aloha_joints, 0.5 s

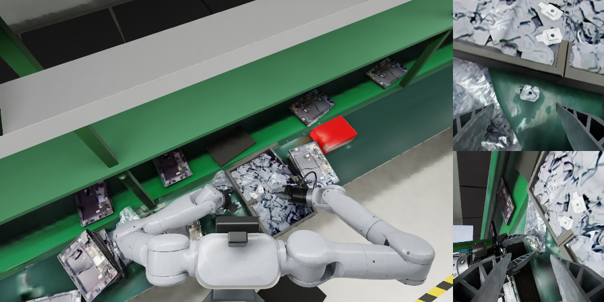R joints -33 5 -6 -116 134 34 13, 301 -187 194, 29 79 -54, -17 -51 -84, 38. L joints 68 -46 -30 -121 -72 59 30, 297 11 83, 25 -40 -88, -74 -67 9, 63. Camera -83 20 1292, 48 1 -88, 0 -100 -1
[1.187, -0.809, -0.525, -2.108, -1.255, 1.029, 0.526, 0.80, -0.569, 0.080, -0.107, -2.020, 2.341, 0.591, 0.223, 0.49]

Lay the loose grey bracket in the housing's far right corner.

[0.805, -0.911, -0.142, -1.966, -1.344, 1.020, 0.532, 0.87, -0.569, 0.080, -0.107, -2.020, 2.339, 0.592, 0.224, 0.50]
